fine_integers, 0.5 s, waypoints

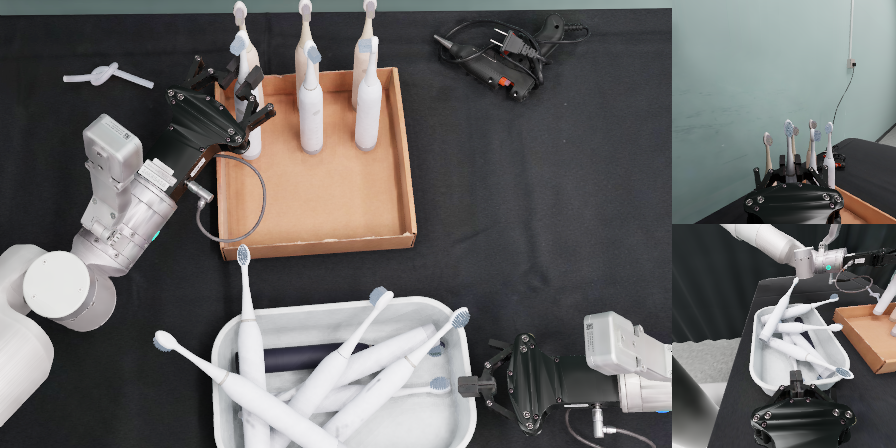R 368 -120 76, 3 96 -29, 100 -4 -1, 0. L 644 88 177, 79 -60 15, -60 -80 -1, 13. Camera 171 7 978, 37 0 -93, -1 -100 0
36809,-12001,7604,-14600,-13943,-10675,0,64416,8846,17723,16882,-5802,19715,1301

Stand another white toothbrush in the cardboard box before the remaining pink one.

36785,-11963,7613,-14749,-13879,-10675,0,64950,8956,15822,16319,-5539,20259,0
